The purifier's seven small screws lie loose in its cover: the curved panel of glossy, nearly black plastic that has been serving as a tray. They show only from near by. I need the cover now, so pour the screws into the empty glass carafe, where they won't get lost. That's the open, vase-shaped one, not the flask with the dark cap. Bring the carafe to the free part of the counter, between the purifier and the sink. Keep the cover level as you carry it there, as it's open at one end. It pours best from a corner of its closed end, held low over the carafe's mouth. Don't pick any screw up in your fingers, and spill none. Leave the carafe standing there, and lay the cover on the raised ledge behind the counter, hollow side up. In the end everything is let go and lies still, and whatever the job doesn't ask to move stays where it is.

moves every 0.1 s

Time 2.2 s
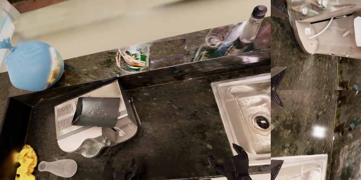C561 R551737280484560579598498521103e574663151 L434739272505560580600501494103e430665142

L493497498501499500500
L486495496501498500500
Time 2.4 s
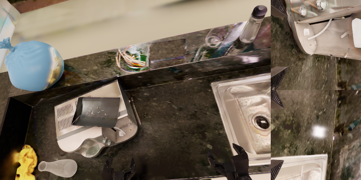C561 R551737280484560579598498521103e574663151 L432738272504559581600500495103e430664141

L470492488502496501500e481480492
L458486485504494501500e477471489
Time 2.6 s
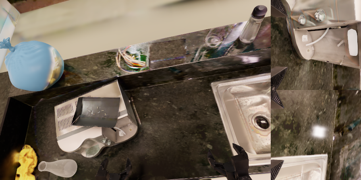C561 R551737280484560579598498521103e574663151 L426735270501556583600500499103e427660139

L448487478503494502500
L442484476503492502500
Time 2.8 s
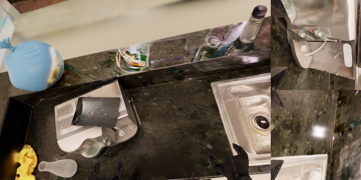C561 R551737280484560579598498521103e574663151 L415731266497553585600501503103e425654137

L438484475503491502500e490468489
L438483476504491501500e485469492
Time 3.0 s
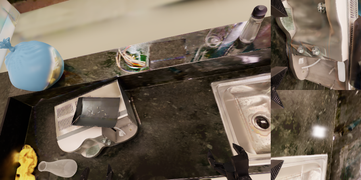C561 R551737280484560579598498521103e574663151 L403726262490549587599500511103e424649135

L440484476503492502500
L441483476503492502500
